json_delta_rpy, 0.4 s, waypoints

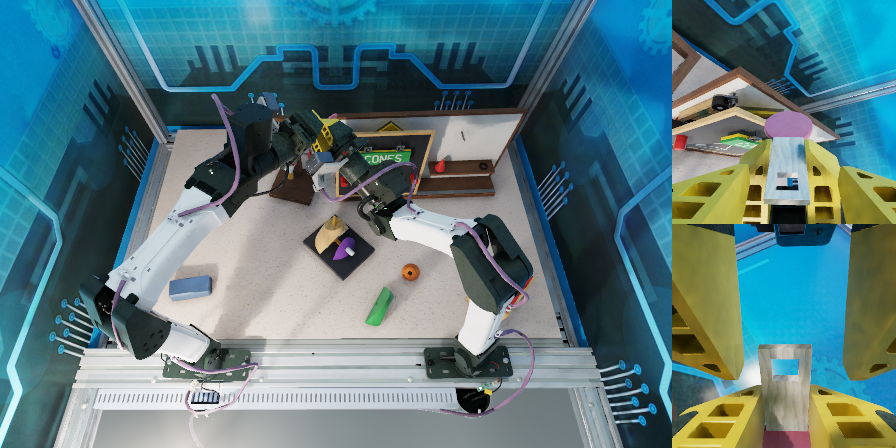R 403 31 380, 64 65 41, -1 -52 85, 21. L 384 50 396, 78 -54 -32, -2 -53 85, 49. Camera -158 -4 961, 50 0 -87, -1 -100 -1

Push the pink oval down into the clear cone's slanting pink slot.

{"right": {"position": {"x": 1.9, "y": -2.2, "z": -0.1}, "rotation": {"roll": 0.1, "pitch": 0.1, "yaw": -0.7}, "grip": 0.17}, "left": {"position": {"x": -0.2, "y": 0.0, "z": -3.5}, "rotation": {"roll": 0.5, "pitch": 0.4, "yaw": -0.4}, "grip": 0.36}}
